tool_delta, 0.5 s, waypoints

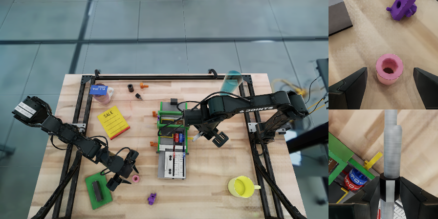R 161 779 248, -2 100 -2, 66 0 -76, 20. L -149 900 76, 59 71 -38, -53 -1 -85, 50. Camera 937, -1 91 42, 100 1 0

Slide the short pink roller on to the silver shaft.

R500500500500500500480 L500499514500500500499
